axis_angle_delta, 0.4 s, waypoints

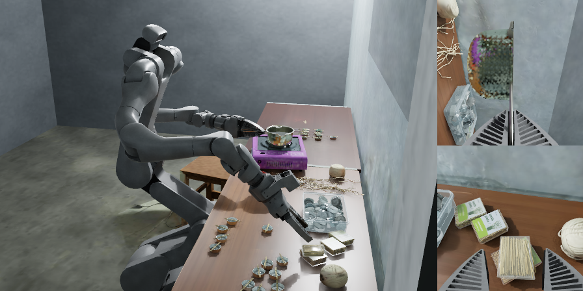R 477 -415 104, 66 12 -75, 18 -98 0, 73. L 265 176 235, 90 -43 0, 0 0 100, 4. Base. Camera 456 -1728 866, -19 92 -34, 98 20 0

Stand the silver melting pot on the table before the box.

right position: 0.0 0.0 0.0; gripper: 7.5
left position: 0.2 -14.4 -6.0; rotation: -0.04 0.00 -1.00 11.3; gripper: 0.0
